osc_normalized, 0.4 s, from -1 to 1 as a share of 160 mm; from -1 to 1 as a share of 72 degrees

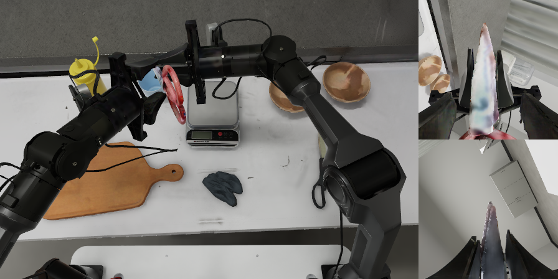R 377 97 323, 0 99 -11, -49 -10 -86, 22. L 331 96 353, 78 -51 -36, 45 7 89, 58. Camera -3 -4 863, 39 1 -92, -1 -100 -1

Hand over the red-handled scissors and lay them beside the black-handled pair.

[-0.145, -0.096, -0.233, -0.158, -0.046, 0.021, 1.00, -0.265, 0.161, 0.132, 0.001, -0.002, -0.002, -0.20]
